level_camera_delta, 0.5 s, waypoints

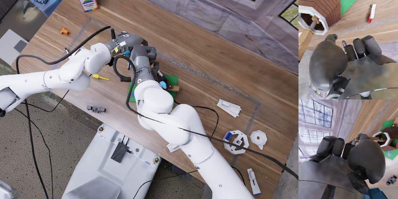R 17 630 288, 58 64 50, 63 3 -78, 12, tips -32 -156 234, -32 -175 235, -13 -152 139, 9 -147 136, 26 -157 126. L -22 759 366, 38 92 -11, 18 5 98, 23, tips -34 143 237, -34 174 237, -12 143 142, 9 141 144, 23 151 131. Camera 956, 0 97 23, 100 0 0

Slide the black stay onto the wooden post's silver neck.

R500500500500500500488i500500500 L351552403503497502499t500500500i500500500
